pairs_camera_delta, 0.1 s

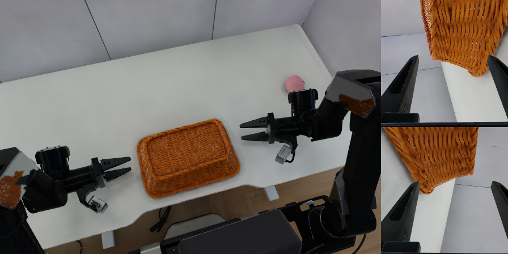R 163 15 745, -97 12 19, -22 -45 -86, 79. L -182 107 705, 91 -24 34, -19 48 86, 79. Camera 757, 0 -42 -91

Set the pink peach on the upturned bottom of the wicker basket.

R: position x=+22 y=-20 z=+1 rotation rx=-6.6 ry=+4.1 rz=+5.2 grip=+1 | L: position x=-18 y=-2 z=-26 rotation rx=-0.3 ry=-1.9 rz=-3.3 grip=+1
